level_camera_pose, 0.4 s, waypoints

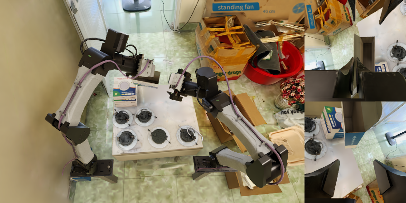R 69 688 471, -81 31 51, 31 -52 80, 75. L -39 603 486, 77 60 22, -20 55 -81, 4. Camera 962, -2 87 49, 100 2 0
R517672368419531551531448580075 L490651372577560522480555419004

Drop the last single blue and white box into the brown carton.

R517671368419530551531448580075 L490651371577560523481555419002
